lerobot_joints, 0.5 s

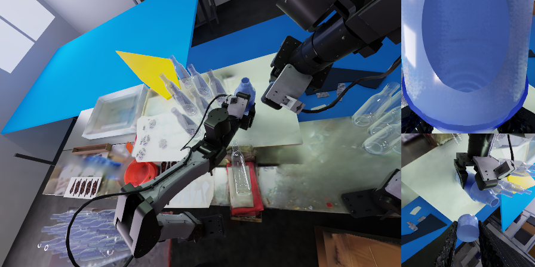R joints 35 94 129 -89 -1 -103, 282 -103 367, 45 35 -82, 52 64 56, 30. L joints -44 91 55 21 -8 10, 368 -17 214, 77 -57 -28, -63 -76 -19, 67. Camera 3 -1 702, 50 28 -82, -13 -91 -39
{"right_j1.pos": 35.3, "right_j2.pos": 94.3, "right_j3.pos": 128.7, "right_j4.pos": -89.2, "right_j5.pos": -0.8, "right_j6.pos": -103.0, "right_grip.pos": 32, "left_j1.pos": -44.2, "left_j2.pos": 91.4, "left_j3.pos": 54.9, "left_j4.pos": 20.5, "left_j5.pos": -8.2, "left_j6.pos": 9.8, "left_grip.pos": 72}

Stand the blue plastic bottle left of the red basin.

{"right_j1.pos": 35.2, "right_j2.pos": 92.3, "right_j3.pos": 128.3, "right_j4.pos": -91.9, "right_j5.pos": -0.2, "right_j6.pos": -103.2, "right_grip.pos": 25, "left_j1.pos": -54.5, "left_j2.pos": 93.2, "left_j3.pos": 48.4, "left_j4.pos": 40.3, "left_j5.pos": -22.7, "left_j6.pos": 30.3, "left_grip.pos": 29}
